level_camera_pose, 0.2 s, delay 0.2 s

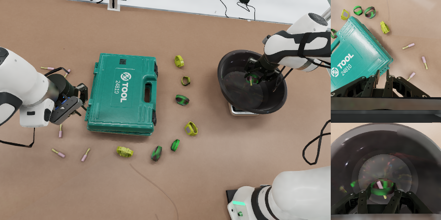R 546 740 548, -1 100 -1, 91 0 -41, 60. L -151 722 320, 31 95 2, -66 23 -72, 23. Camera 851, 18 89 43, 98 -20 0
R636685387499600499591500459060 L462680330531595502434523428023

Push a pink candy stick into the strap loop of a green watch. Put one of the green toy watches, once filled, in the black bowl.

R637698388500600499591500459021 L445691328507600501404507474023
